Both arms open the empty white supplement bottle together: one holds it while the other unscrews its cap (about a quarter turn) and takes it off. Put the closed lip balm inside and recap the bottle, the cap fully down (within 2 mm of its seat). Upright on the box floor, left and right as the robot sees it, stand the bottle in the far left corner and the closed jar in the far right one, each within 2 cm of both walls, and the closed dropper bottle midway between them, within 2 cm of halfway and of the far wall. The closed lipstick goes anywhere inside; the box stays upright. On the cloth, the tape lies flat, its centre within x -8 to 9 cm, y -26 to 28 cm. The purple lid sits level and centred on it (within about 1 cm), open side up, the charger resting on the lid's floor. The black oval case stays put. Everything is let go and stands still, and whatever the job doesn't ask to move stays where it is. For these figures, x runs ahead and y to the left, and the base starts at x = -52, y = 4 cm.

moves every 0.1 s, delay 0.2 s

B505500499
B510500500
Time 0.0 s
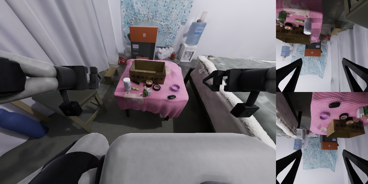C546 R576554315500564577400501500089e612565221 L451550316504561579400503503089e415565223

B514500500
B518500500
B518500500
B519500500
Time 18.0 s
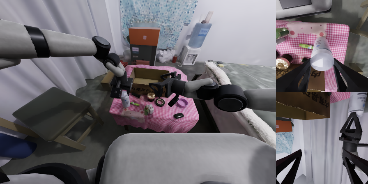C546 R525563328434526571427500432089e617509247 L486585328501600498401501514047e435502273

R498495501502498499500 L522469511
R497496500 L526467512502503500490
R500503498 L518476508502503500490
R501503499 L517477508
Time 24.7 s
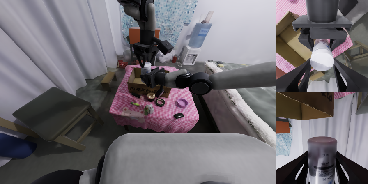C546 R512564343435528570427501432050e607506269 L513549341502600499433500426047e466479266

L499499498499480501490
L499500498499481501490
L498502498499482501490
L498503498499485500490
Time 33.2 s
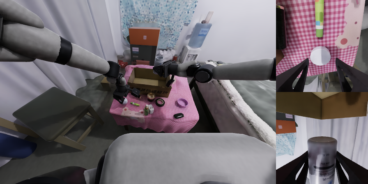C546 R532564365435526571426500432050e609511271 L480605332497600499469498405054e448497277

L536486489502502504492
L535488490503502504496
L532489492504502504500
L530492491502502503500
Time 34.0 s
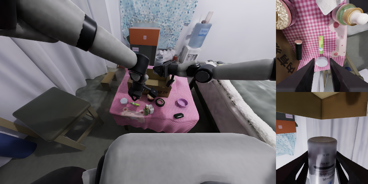C546 R532564365435526571426500432050e609511271 L500597327484599506467500406033e460491279

L507508496
L507506497
L505506498
L504506498
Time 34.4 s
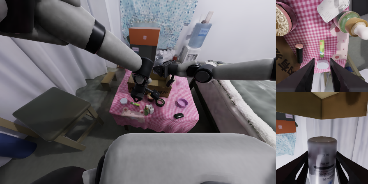C546 R532564365435526571426500432050e609511271 L502600327483598507466501406033e462492282

L502506499
L501505500
L502502500
L501500500
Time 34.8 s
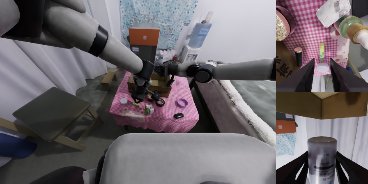C546 R532564365435526571426500432050e609511271 L503602327484598507466501406033e462494283

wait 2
L503506499
L504513498
L504521497
L502524497
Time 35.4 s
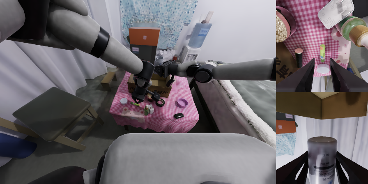C546 R532564365435526571426500432050e609511271 L504604327484598508466502406033e463496285

L500520497
L500514497
L500508499
L499506499
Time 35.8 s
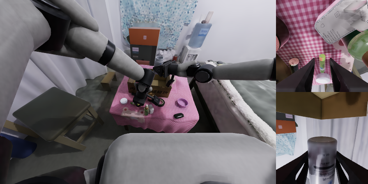C546 R532564365435526571426500432050e609511271 L504611326484599507466501406033e464500289

L499503500500500501468
L499502500500501501468
L499501500500501500482
L499501499500500500488
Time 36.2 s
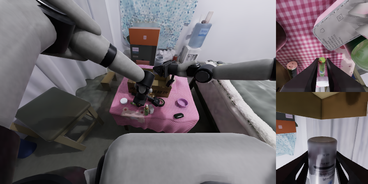C546 R532564365435526571426500432050e609511271 L504613326484598507466501406014e464501290

L499501499500500500488
L499501499500500500488
R500500501499501502490
R500500501497503504490
R500500501495506507490
R500500501493508510490
R501500501492509512490 L499491499
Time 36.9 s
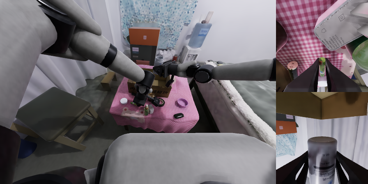C546 R532565365436526572424495435050e609512271 L504613326484598508466502406014e464501290

R502499501491509512490 L500481499
R502499501492509511490 L500469499
R501498502493508510490 L502459503
R501500501494507509490 L504459504
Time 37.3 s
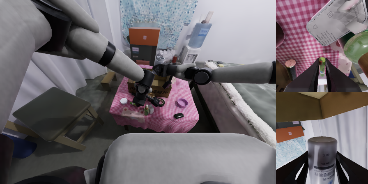C546 R532565365441525577419477446050e610513270 L503609325483598506466500406014e463498287

R501499501495506508490 L504460504
R502500501494507508490 L503459502
R501499502494507509490 L504456502
R501499502496504506490 L504469502
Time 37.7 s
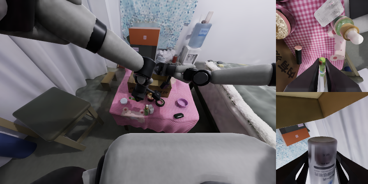C546 R532565365445525580418464455050e611514270 L503595325483598506466500406014e462490279

R501500501496504506490 L504470502
R502500501495506507490 L504464500
R501500501495507508490 L505455502
R501500501497504505490 L504468502
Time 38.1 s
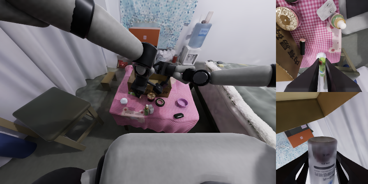C546 R532565365448526582419454463050e611515270 L503583325483598505467499406014e461484272

R501500501497503504490 L504470501
R502499501497503504490 L505464501
R501499501497504505490 L506455503501500498490
R502499502498503503490 L504468504
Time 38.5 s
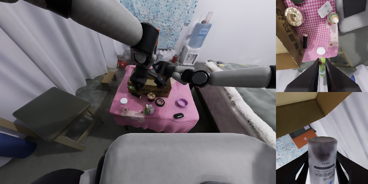C546 R532565365450526583421448469050e612516270 L503572325483598505467499406014e460480266

R501500501 L506470506501499497490
L511465507500498496490
L514457509500498494490
L509471505500499496490
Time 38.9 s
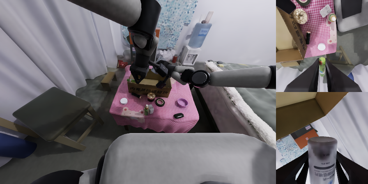C546 R532564365451526583421446471050e612516270 L505560327486599504469500405014e459478261

L512476509500497493490
L520473512499495490490
L523468517499494489490
L524477516497493488490
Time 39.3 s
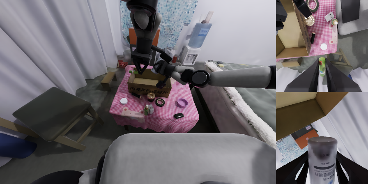C546 R532565366452526583421445472050e612516270 L509548332496600505474504404014e460478261

L527481518496492486490
L522486514498495489490
L522486514498495489490
L527482517497493487490
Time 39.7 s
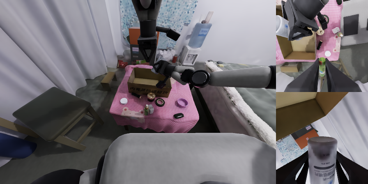C546 R532565366452526583421445472050e612516270 L517541339512599502484504401014e462479266

L522482516498494489490
L522485514498495489490
L527482517498493486490
L523483515499494489490
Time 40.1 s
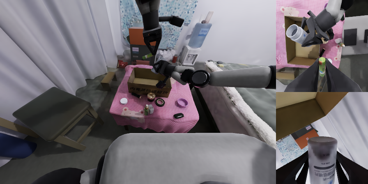C546 R532565366452526583421445472050e612516270 L525536345526596499493501400013e464481272

L522484514498495489490
L526481517497493486490
L522483515498494489490
L522485514498495489490
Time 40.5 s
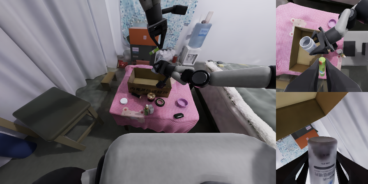C546 R532565366452526583421445472050e612516270 L533530353543590501504499400013e467484277

L527481517498494486490
L523482515498494489490
L522485514497494489490
L527480516497493486490
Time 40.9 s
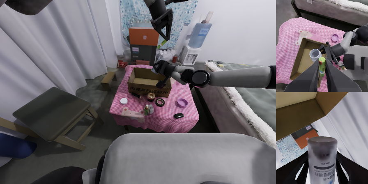C546 R532565366452526583421445472050e612516270 L540525360555584503512496401014e471487283

L522483513498495489490
L523492514498495489490
L527496518497493485490
L518510511497495490490
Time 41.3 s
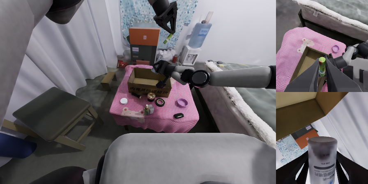C546 R532565366452526583421445472050e612516270 L548520367567574507520491402014e475490287

L506521501499499496490
L501520497
L498513500
L498506501
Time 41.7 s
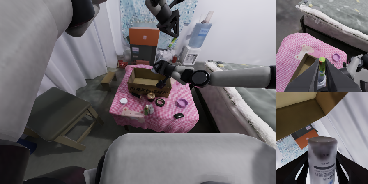C546 R532565366452526583421445472050e612516270 L553527369572568508523487403014e475494291

L500504498
L500503497
L499504498
L498502499
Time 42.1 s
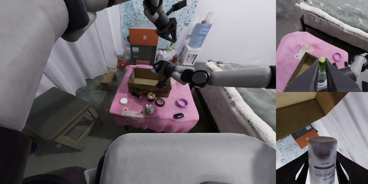C546 R532565366452526583421445472050e612516270 L552532369573568508523487404014e471496292

L499501498
L500501498
L500502499
L500500499
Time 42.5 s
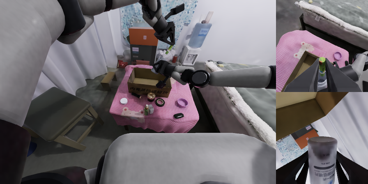C546 R532565366452526583421445472050e612516270 L551534369572568508523487404014e469497292

L501498499
L502495500
L502495499
L502495499
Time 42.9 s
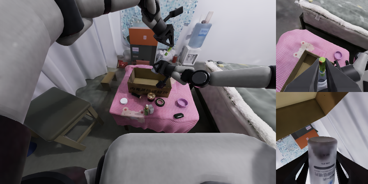C546 R532565366452526583421445472050e612516270 L551536369573568508523487404014e468497292

L502495499
L502495500
L501496500
L501497499
L501498499
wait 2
L496505498
L492511497
L489516497
L487519498
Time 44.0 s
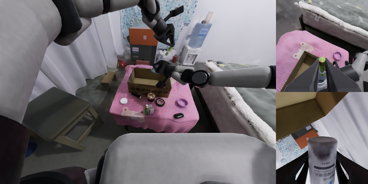C546 R532565366452526583421445472050e612516270 L551535367574567508522488403014e467498291

L490516498
L494510499
L495509498
L495509498
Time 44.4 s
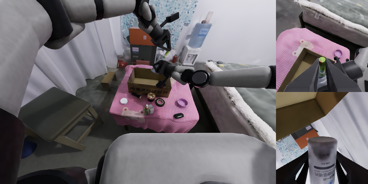C546 R532565366452526583421445472050e612516270 L547541367573567508523487403014e463499291

L494510498
L494510499
L495509499
L495509499
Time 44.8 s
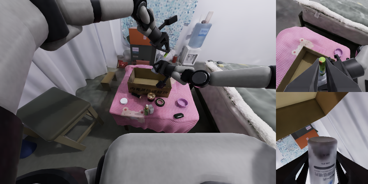C546 R532565366452526583421445472050e612516270 L546543366573567508523487403014e461499291

L496507499
L498506500499500501518
L499504500499500501518
L499504500499500501515
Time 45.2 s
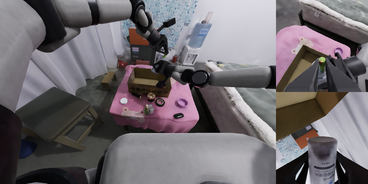C546 R532565366452526583421445472050e612516270 L545544366573567508523487403015e460500290

L499503500
L499503500
L499503499
L499503499
